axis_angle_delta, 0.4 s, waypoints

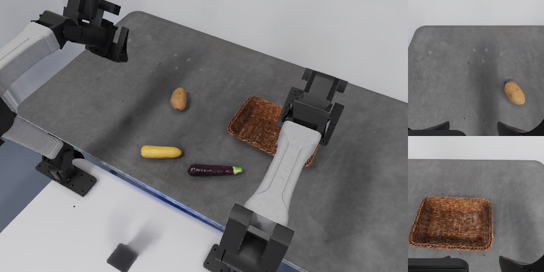R 332 -298 244, 72 1 -69, 2 -100 0, 74. L 332 307 241, 74 1 -67, 0 -100 -2, 74. Camera -221 -313 895, 52 28 -81, 48 -88 0

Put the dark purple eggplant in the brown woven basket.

right position: -1.2 2.6 -1.6; rotation: 0.29 0.48 -0.83 8.5; gripper: 6.4
